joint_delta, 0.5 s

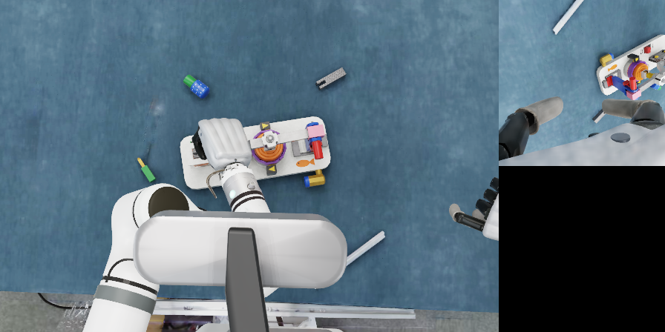R joints 0 -78 91 -53 157 106 52, 257 -305 289, 10 42 -90, 14 89 44, 37, tips -2 91 129, -16 123 152, -14 79 81, -30 80 71, -46 83 61. L joints -95 -110 -25 -90 -32 107 69, 382 95 124, 4 2 -100, 97 23 4, 24, tips -1 92 122, 20 116 146, 18 80 82, 34 81 71, 54 79 71. Camera 199 41 1120, 15 0 -99, 1 -100 0

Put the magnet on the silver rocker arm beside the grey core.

R500500500500500500500503t500500500i500499500l500500500 L508480514525512484496476t500500501i500500500
